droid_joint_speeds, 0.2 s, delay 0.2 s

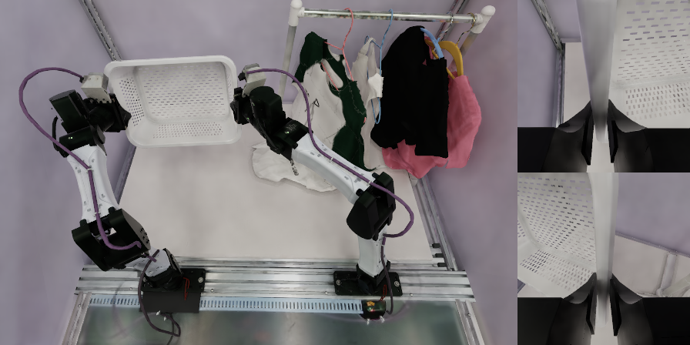R joints 45 111 110 -9 13 11, 431 102 353, 83 54 -15, 52 -84 -16, 16. L joints 28 85 88 -29 32 10, 408 434 334, 93 -9 -36, -8 -100 6, 16. Camera -173 4 945, 52 4 -85, 2 -100 -3

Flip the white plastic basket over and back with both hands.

[-0.01, 0.13, 0.16, -0.47, -0.09, 0.34, 1.00, 0.01, 0.17, 0.17, -0.54, -0.09, 0.25, 1.00]
